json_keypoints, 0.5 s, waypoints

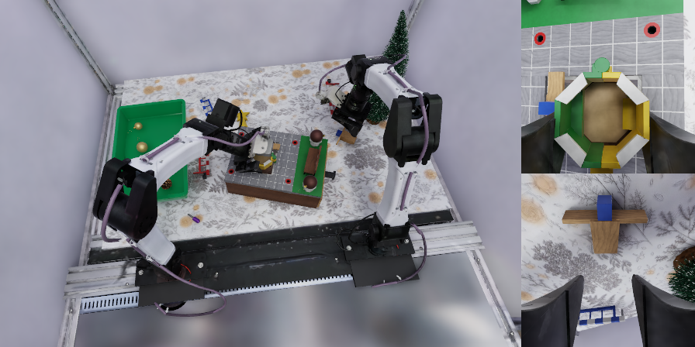R 385 -323 74, 3 4 -100, 82 -57 0, 52. L 269 8 126, -11 -80 -60, -93 29 -22, 66. Camera -167 44 881, 46 -3 -89, -11 -99 -2
{"right": {"points": [380.9, -328.5, 193.6, 354.9, -303.0, 73.8, 414.2, -343.7, 73.8]}, "left": {"points": [281.7, 103.8, 197.9, 228.4, 20.8, 117.0, 309.1, -4.2, 135.7]}}

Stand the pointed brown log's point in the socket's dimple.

{"right": {"points": [385.3, -326.3, 182.8, 359.5, -301.1, 62.9, 418.4, -341.7, 63.0]}, "left": {"points": [279.6, 104.3, 197.7, 221.6, 23.2, 114.3, 314.4, -5.4, 137.4]}}
